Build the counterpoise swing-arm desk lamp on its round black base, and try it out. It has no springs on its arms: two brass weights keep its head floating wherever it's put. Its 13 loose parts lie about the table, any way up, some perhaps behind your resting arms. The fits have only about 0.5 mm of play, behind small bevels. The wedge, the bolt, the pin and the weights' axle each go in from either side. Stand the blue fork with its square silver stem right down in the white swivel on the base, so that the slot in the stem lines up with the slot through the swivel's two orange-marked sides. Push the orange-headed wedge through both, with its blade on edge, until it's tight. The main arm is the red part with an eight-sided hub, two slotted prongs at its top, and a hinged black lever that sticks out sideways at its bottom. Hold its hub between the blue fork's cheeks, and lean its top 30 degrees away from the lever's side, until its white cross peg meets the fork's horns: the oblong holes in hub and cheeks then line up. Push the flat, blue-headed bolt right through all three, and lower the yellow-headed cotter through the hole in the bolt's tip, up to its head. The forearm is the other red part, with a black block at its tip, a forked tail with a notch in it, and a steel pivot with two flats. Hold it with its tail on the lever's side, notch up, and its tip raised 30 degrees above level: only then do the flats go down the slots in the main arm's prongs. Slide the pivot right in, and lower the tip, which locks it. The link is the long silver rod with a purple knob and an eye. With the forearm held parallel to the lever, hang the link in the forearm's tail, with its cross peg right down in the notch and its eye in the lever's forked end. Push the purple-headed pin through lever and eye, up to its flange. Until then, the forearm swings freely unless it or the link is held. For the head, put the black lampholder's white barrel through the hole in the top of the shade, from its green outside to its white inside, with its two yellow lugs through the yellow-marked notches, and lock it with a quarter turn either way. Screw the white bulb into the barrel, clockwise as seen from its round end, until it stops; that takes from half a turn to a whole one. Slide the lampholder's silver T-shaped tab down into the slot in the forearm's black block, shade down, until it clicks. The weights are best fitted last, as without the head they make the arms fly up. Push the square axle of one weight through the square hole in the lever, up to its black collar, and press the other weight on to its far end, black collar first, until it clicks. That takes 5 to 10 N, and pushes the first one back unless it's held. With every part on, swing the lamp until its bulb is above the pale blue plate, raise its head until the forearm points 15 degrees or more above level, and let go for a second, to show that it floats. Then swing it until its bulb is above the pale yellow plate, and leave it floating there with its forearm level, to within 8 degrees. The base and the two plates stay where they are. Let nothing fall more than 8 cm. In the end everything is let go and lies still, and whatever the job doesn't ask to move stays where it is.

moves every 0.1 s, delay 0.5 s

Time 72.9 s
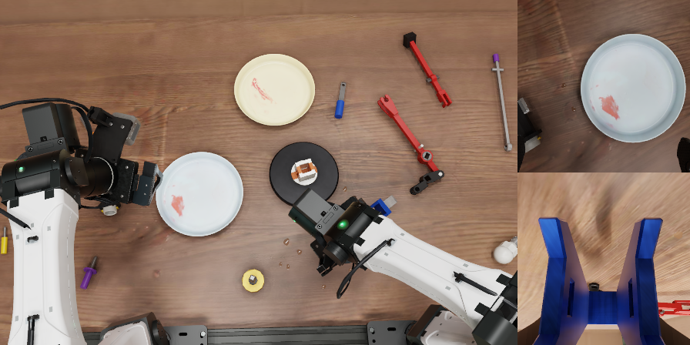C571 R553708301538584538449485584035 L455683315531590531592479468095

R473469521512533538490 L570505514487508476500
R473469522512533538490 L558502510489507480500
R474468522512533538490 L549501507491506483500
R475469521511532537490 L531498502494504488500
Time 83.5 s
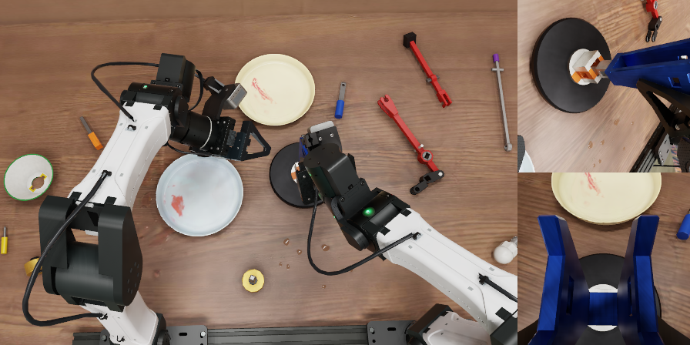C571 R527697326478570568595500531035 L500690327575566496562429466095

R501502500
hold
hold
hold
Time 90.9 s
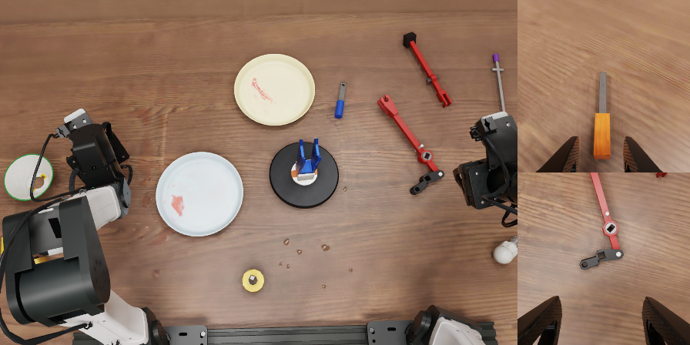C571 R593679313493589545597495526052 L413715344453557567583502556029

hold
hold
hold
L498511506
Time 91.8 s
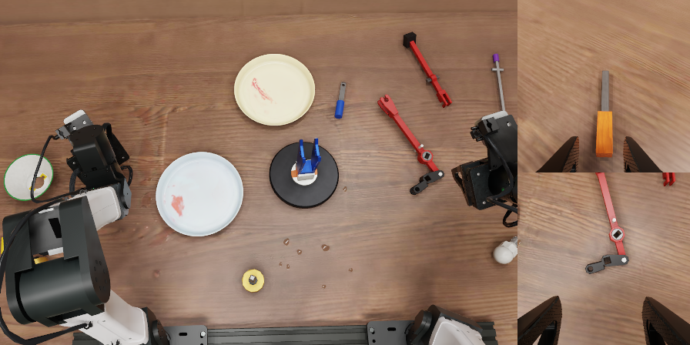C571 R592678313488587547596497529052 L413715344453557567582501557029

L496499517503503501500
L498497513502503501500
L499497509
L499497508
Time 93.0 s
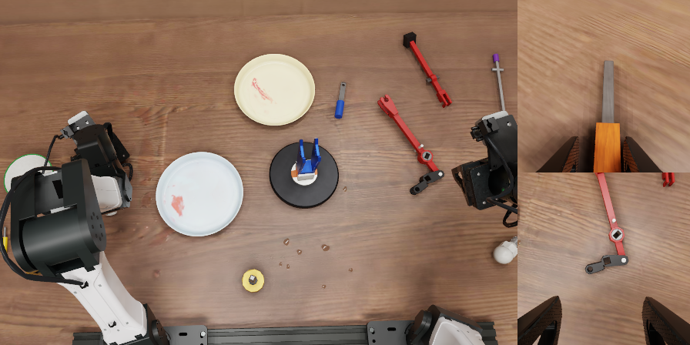C571 R592678313489587547596497529052 L409727349452558566582502557029

L499499501500499500471
L499498501500499500471
L500498501501499500487
L500499500501499500487
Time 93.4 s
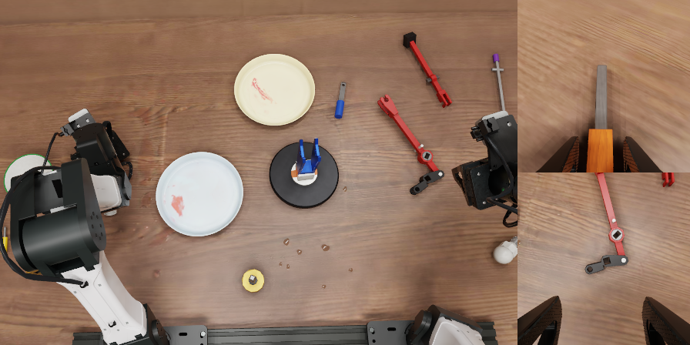C571 R592678313489587547596497529052 L410727350454558567583501556029

L500499500501499500487
hold
hold
hold
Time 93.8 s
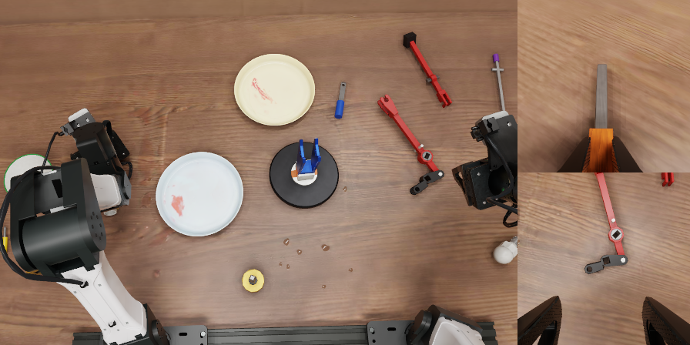C571 R592678313489587547596497529052 L409727351454558567583502556014

hold
hold
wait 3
L503486497
L506471495
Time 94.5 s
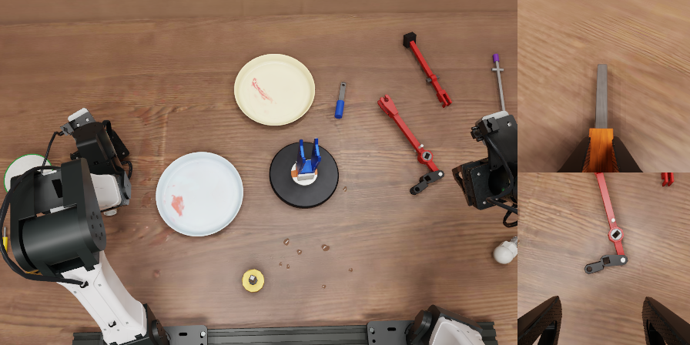C571 R592678313489587547596497529052 L409727351454558567583502556014

L523459492501513500490
L540453491504525500490
L562466487503540500490
L577481486501551500490
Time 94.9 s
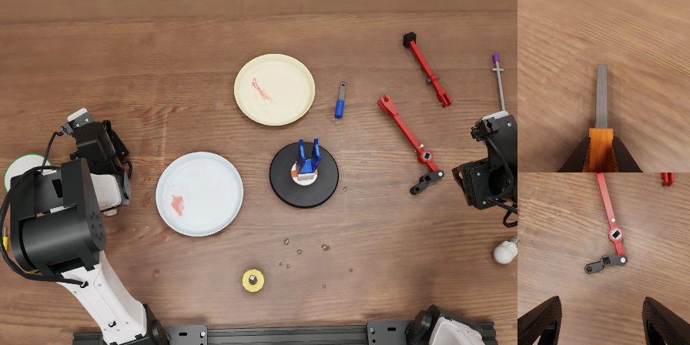C571 R592678313489587547596497529052 L409727350453559566582502557014

L587492484500558500490
L592494484502561500490
L595494482503563500490
L596495479504564499490
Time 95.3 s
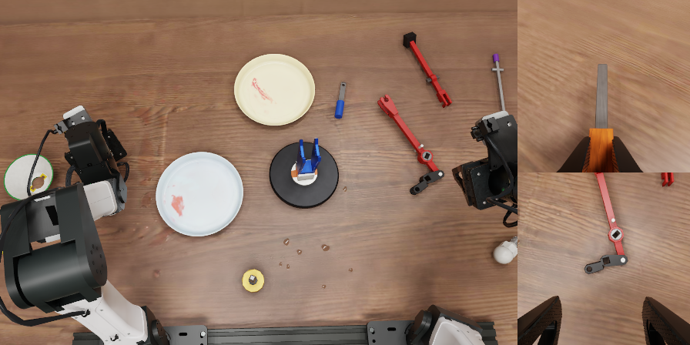C571 R592678313489587547596497529052 L414716347459557571587501549014

L595495477506564499490
L594494476508564498490
L592494477510563497490
L588495479511562496490
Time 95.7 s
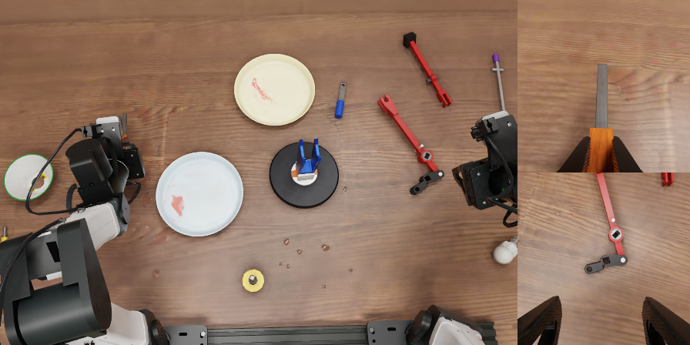C571 R592678313489587547596497529052 L438714342505559581600499495014

L585498478512561495490
L582499478513560494490
L572499481514553493490
L563499484514546492490
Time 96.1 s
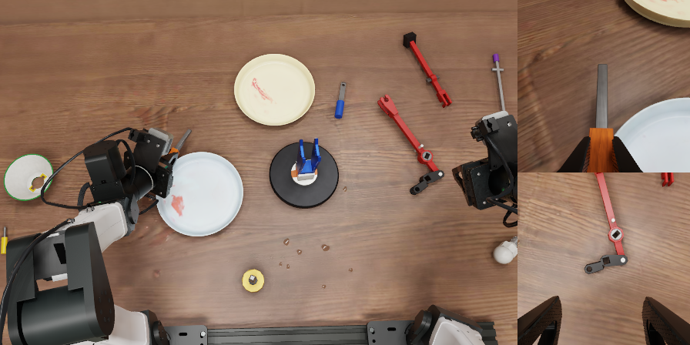C571 R592678313489587547596497529052 L465716334550560562580495440014

L549496489512531492490
L541495493510518493490
L526494495506509494490
L515495494501505495490
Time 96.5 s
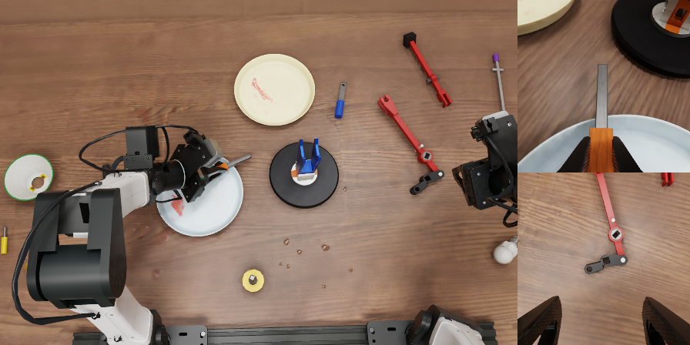C571 R592678313489587547596497529052 L489721327578558523534492406014

L507497493497503496490
L506497493497503496490
L506497494498503496490
L506497494498503496490
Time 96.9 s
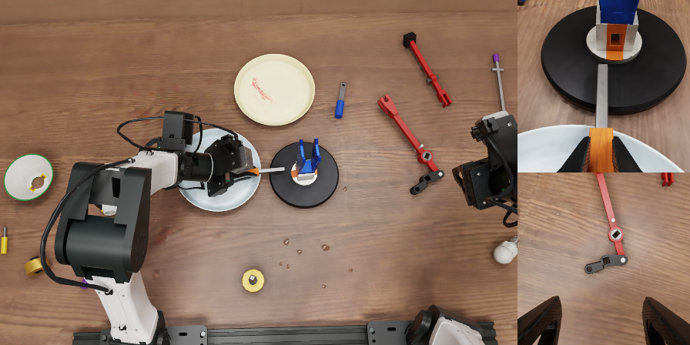C571 R592678313489587547596497529052 L501721326583554510511502401014

L505497494498503496490
L505497495498503497490
L503497498500502497490
L502497501
L501498501
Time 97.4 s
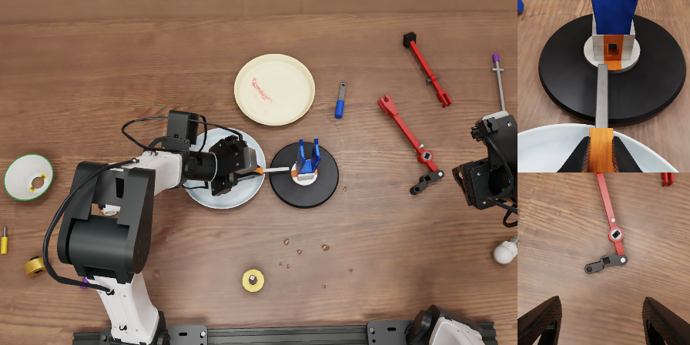C571 R592678313489587547596497529052 L503721326584553509509503400014

L500498502
L500499502
hold
hold
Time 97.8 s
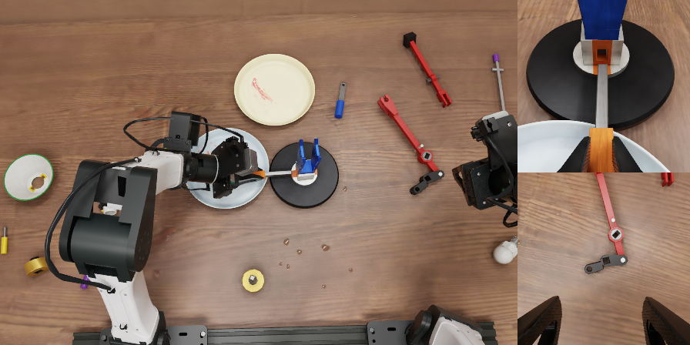C571 R592678313489587547596497529052 L504720324586551506508499400014

hold
hold
L502501499500497500490
L504501497500494499490
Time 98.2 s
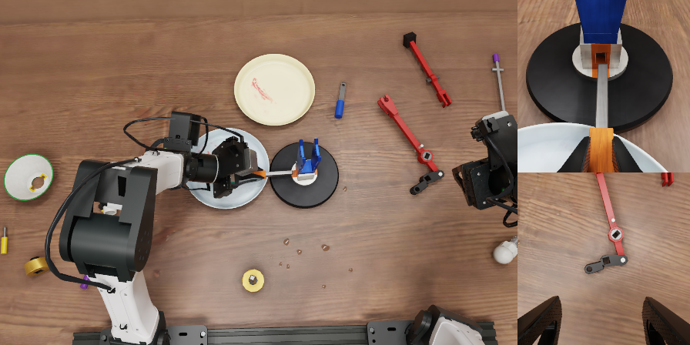C571 R592678313489587547596497529052 L504720324586550506507500400014

L503504492496495500490
L500506487491496501490
L498502492494496502490
L498502493495497502490
L497502493496497502490
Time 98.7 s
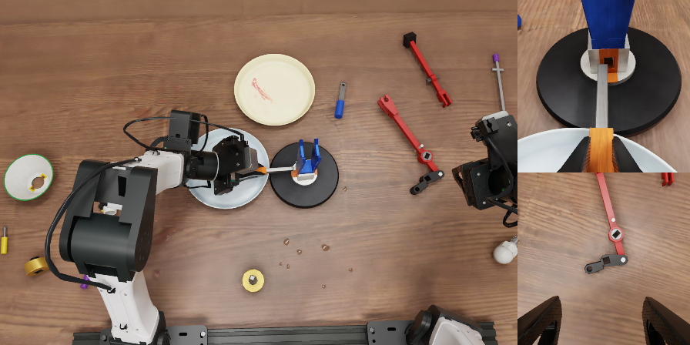C571 R592678313489587547596497529052 L505719327587548511508508401014

L498501493497498502490
L498500495498498502490
L498500497
L499500498
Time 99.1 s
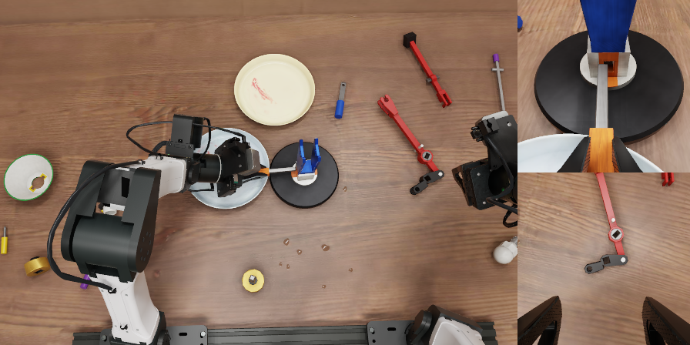C571 R592678313489587547596497529052 L506720326587548510509504401014

hold
hold
hold
hold
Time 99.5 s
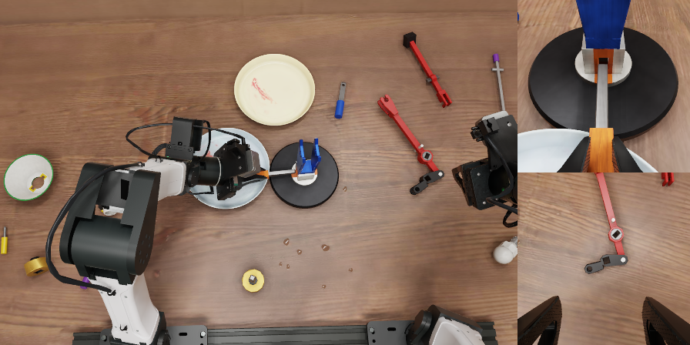C571 R592678313489587547596497529052 L505720324587549510511501401014

L501500500
L502500500
L503500500
L504500500499500499490
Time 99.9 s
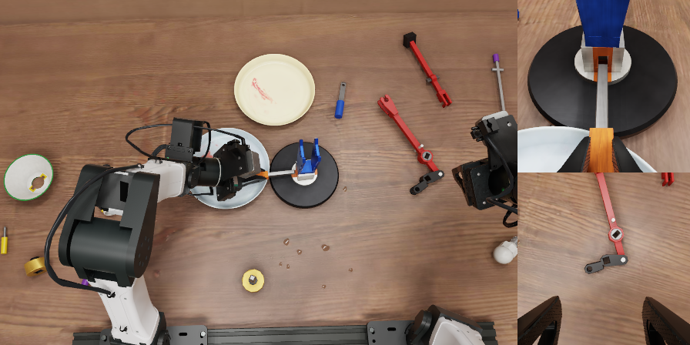C571 R592678313489587547596497529052 L505720324586550511512501401014

L504500501
L504501501
L507501502
L511501503
L512502502
L510502502
L507503501
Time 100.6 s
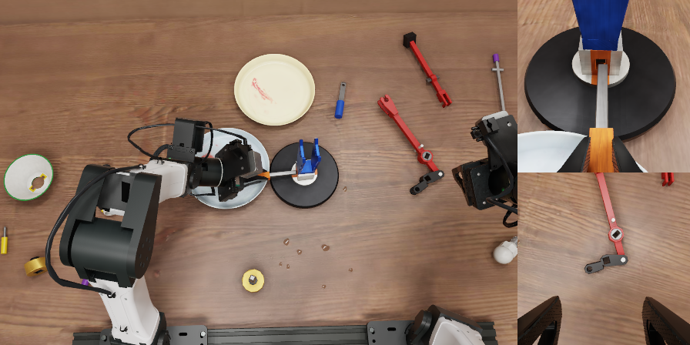C571 R592678313489587547596497529052 L506720324586550510512500401014

L504503501
L503503501
L502503501
L502503501
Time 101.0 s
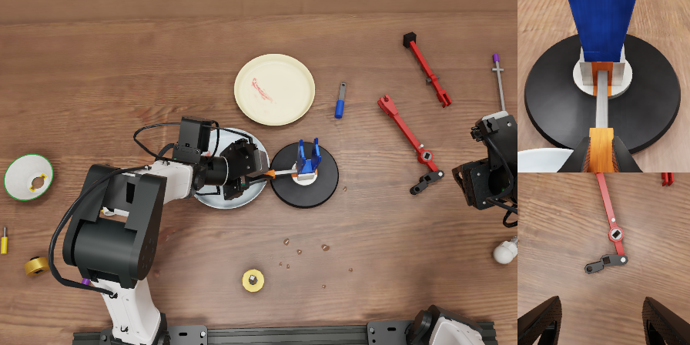C571 R592678313489587547596497529052 L509720324586550511512501401014

L502503501
L502503501
L501503501
L501502501
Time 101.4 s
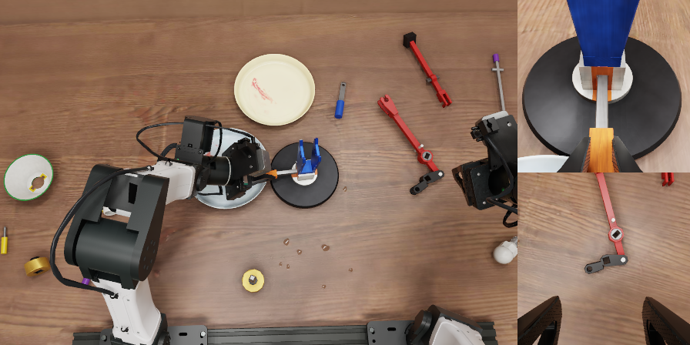C571 R592678313489587547596497529052 L510720324586550511512500401014

hold
hold
hold
hold
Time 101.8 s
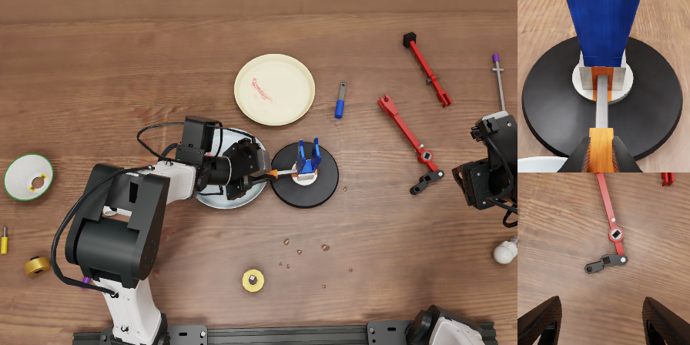C571 R592678313489587547596497529052 L510720324586550511512500401014

hold
hold
R487507503494501507460 L503500501
R475514506489502515460 L507500501
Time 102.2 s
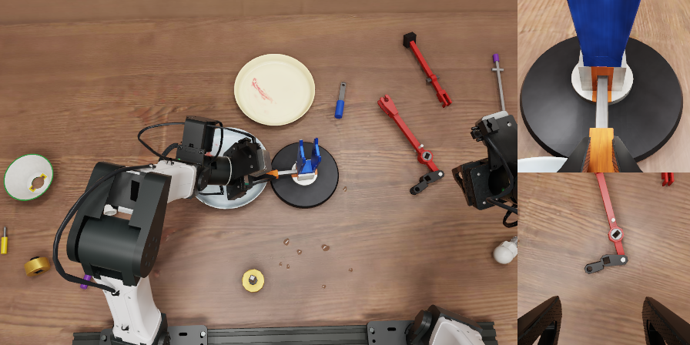C571 R592678313489587547596497529052 L510720325586549510512500401014

R457524511480504526470 L511500502
R443527517475505535488 L512500502
R435524522474507540500 L512501502
R431522523473508542500 L511501501
